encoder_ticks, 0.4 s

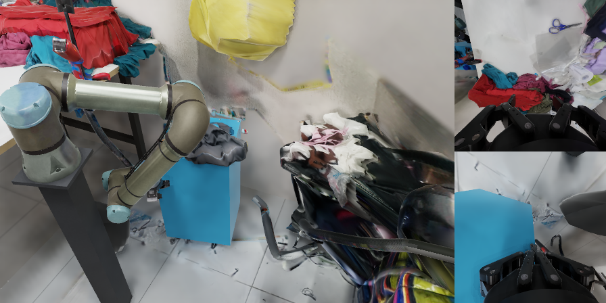R joints 20 14 120 -228 -59 -82, 344 -409 -437, 51 14 -85, -25 97 1, 0. L joints 72 -126 111 -103 -83 -14, 374 323 426, 48 -2 -88, 3 100 -1, 87. Camera -635 -864 652, 75 11 -65, 13 -99 -1
2276,2212,3412,-550,1381,1111,0,2869,609,3312,874,1103,1888,87

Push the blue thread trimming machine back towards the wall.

2297,2209,3412,-575,1383,1154,0,2869,609,3312,874,1103,1888,87
